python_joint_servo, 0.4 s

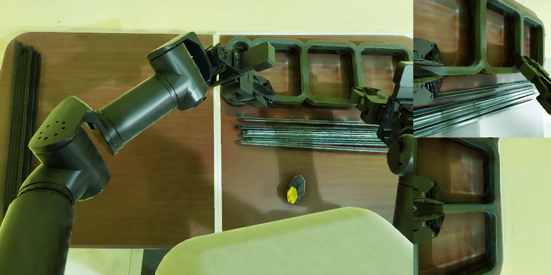R joints -10 -15 -6 -105 -10 64 8, 556 -338 38, 71 1 -71, 2 -100 0, 16. L joints -57 14 -71 -60 21 21 -48, 515 -99 38, 1 -71 -71, -100 -1 0, 16. Camera 152 49 846, 29 2 -96, 7 -100 0
right.servo_j([-0.167, -0.258, -0.113, -1.829, -0.179, 1.124, 0.137])
right.gripper.move(0.016)
left.servo_j([-0.994, 0.250, -1.240, -1.040, 0.374, 0.370, -0.844])
left.gripper.move(0.016)

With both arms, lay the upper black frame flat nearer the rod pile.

right.servo_j([-0.183, -0.282, -0.118, -1.894, -0.226, 1.206, 0.113])
right.gripper.move(0.000)
left.servo_j([-1.017, 0.288, -1.233, -1.143, 0.398, 0.449, -0.839])
left.gripper.move(0.000)
